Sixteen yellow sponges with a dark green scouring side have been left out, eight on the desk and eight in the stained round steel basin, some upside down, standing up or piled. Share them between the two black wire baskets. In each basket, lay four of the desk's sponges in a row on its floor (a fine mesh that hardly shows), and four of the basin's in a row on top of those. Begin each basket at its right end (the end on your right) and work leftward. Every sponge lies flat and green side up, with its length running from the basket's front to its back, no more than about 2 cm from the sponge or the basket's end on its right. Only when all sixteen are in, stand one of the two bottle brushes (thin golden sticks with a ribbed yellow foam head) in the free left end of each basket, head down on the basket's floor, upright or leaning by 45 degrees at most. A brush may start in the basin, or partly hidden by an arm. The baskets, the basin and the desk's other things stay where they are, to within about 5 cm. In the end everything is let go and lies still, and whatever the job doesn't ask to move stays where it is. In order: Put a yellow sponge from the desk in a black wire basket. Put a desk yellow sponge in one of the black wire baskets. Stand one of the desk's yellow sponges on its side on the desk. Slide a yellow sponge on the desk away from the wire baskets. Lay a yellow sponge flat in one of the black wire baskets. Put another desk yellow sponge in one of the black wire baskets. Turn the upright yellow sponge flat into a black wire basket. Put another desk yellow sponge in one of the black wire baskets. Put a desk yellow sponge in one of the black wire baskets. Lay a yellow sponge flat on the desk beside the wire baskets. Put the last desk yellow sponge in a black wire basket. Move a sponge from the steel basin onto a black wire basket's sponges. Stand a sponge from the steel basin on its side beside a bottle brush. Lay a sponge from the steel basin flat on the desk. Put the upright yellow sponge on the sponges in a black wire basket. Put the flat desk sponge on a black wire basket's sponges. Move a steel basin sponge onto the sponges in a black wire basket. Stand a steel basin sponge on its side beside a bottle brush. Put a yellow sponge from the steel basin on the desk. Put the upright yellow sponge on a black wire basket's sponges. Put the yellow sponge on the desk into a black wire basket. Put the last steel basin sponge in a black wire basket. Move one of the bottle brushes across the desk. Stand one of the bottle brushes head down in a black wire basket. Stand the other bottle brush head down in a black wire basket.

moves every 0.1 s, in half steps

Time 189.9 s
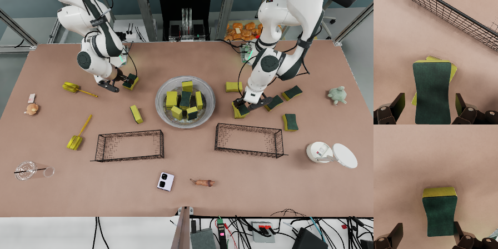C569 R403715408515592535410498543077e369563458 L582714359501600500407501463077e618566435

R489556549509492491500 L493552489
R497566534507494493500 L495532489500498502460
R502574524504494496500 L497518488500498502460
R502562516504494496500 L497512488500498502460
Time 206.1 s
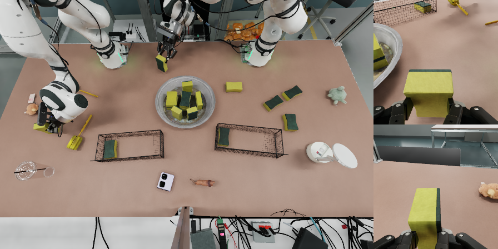C569 R297710326415550481478500597028e360581410 L458707440455562435418500557052e569590440

L502496502
hold
hold
hold
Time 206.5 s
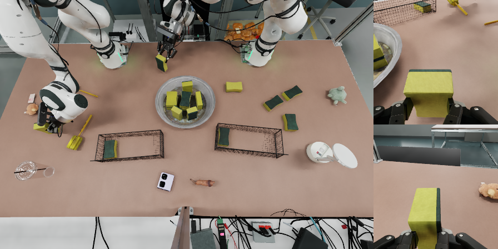C569 R297710326415550481478500597028e360581409 L458707440455562436418500557052e569590440

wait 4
R499516494 L500514502
R497530490 L498530504
R497546490502498500490 L501548508
R499556490 L503562510500498498490
R499550492 L503556510
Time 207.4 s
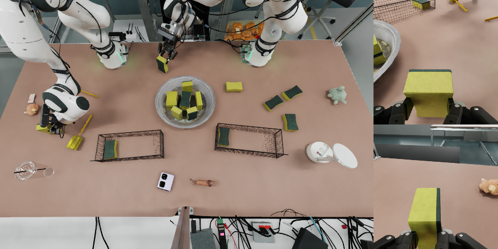C569 R296715326415550482478499598028e360584406 L459712441455562436419501558052e568592439

R501538490 L499546508
R501520490 L496526504
R503508492 L494512501
R503500492498494500522 L494506499500498502526
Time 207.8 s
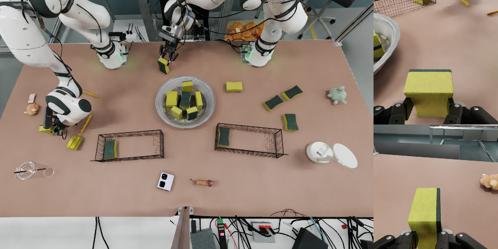C569 R296719326415550483479498598028e360586403 L460715442456563436418501558052e566594439

R503498494498494500522 L494504499500498502526
R504498496498494500522 L496504500500498502526
R504498496498496500515 L496502500500498502519
R504498498 L496502500500498502505
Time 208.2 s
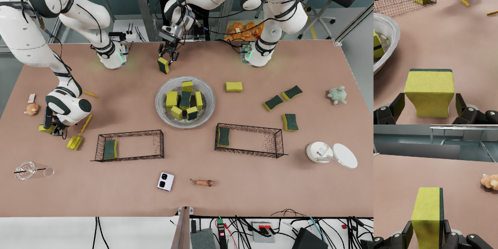C569 R296718325415550482479499598050e360586403 L460715442456563436418501558077e566594439

R504496498
R512488503 L504492504
R517478510 L511482509
R530452517 L520454520
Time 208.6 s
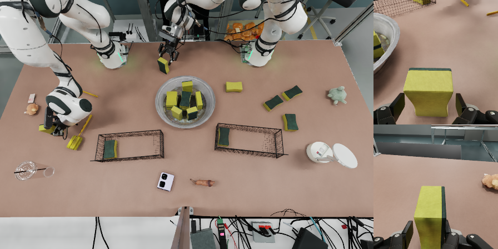C569 R297718325415550481478499597050e360586404 L460715442455563436418501558077e566593440

R542426522 L529424527
R551398531503504494500 L550394525500492500500
R556380540505510488500 L572374521502484496500
R547386547509522469500 L602382488505470492500
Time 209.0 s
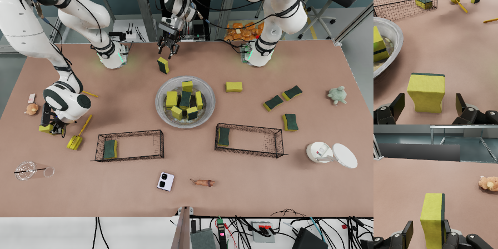C569 R304708325417553483481501598050e361580411 L462704447457564436416498554077e571587442

R537400550511532455500 L623398458507458489500
R517430548509542437527 L641436420513444487500
R502458540506548422527 L649466399520434486500
R485482529497552413526 L654488389523430488500
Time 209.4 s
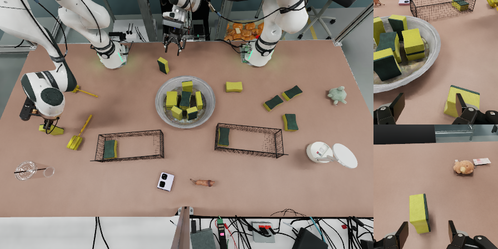C569 R307698333436577504506499600069e359572423 L478694437479570432404498528077e581578444

R476494516489556412514 L654498391525426491500
R473504505479558413500 L657500400527424495500
R476510500471558415500 L660498406526424499500
R478516496462558418500 L664496412524424502500
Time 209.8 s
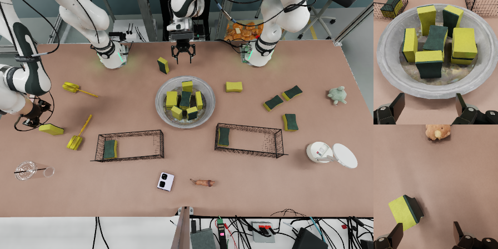C569 R303698336481598510538498593077e352572426 L498696420507579439401501490077e589574442

R479518494456558421500 L664496414523424506500
R476522496451558429500 L665496418523424512500
R476526498448558434500 L669498421523422514500
R478532502444556440500 L673500423520422518500
